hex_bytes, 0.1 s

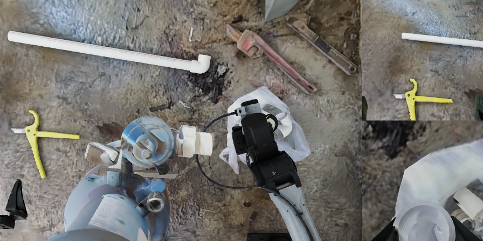R 212 933 -105, -4 95 31, 96 -5 26, 44. L -386 754 -217, 2 55 84, 100 -2 -1, 98. Camera 1060, 4 99 -10, 100 -4 0

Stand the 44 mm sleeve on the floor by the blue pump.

79A7607E47FE8818049D3800800800800800800000
